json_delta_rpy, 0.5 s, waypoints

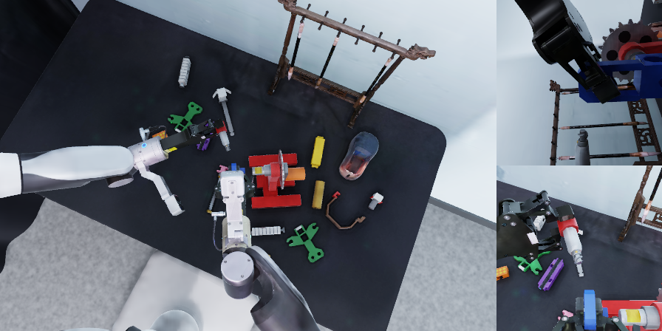R 470 21 203, 75 46 -47, 53 -85 0, 10. L 542 102 230, 75 -66 9, 12 0 -99, 23. Camera 321 -96 1029, 21 11 -97, 48 -88 0

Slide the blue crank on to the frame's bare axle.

{"right": {"position": {"x": 13.2, "y": -4.8, "z": 9.6}, "rotation": {"roll": 0.1, "pitch": -0.3, "yaw": -0.1}, "grip": 0.00}, "left": {"position": {"x": 22.0, "y": -13.1, "z": -39.5}, "rotation": {"roll": 1.0, "pitch": 5.5, "yaw": -0.3}, "grip": 0.00}}
